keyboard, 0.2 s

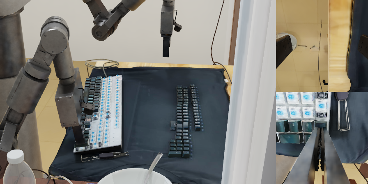R -156 672 1018, 13 99 0, 3 0 -100, 1. L 111 659 1630, -1 100 0, -11 0 -99, 94. Camera 713, 0 46 89, 100 0 0

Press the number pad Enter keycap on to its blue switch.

R> f2 L> x1
